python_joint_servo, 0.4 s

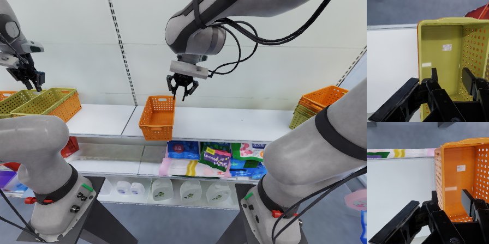R joints 19 -11 21 -136 19 129 26, 353 -25 240, -7 21 -98, -2 98 21, 38. L joints 17 -15 15 -138 18 126 23, 372 660 256, -5 19 -98, 3 98 19, 40. Camera -227 -74 622, 74 4 -68, 5 -100 0
right.servo_j([0.328, -0.183, 0.367, -2.367, 0.340, 2.260, 0.456])
right.gripper.move(0.038)
left.servo_j([0.294, -0.267, 0.266, -2.411, 0.312, 2.195, 0.403])
left.gripper.move(0.040)

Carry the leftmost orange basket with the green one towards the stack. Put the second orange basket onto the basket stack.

right.servo_j([0.343, -0.110, 0.408, -2.306, 0.288, 2.276, 0.532])
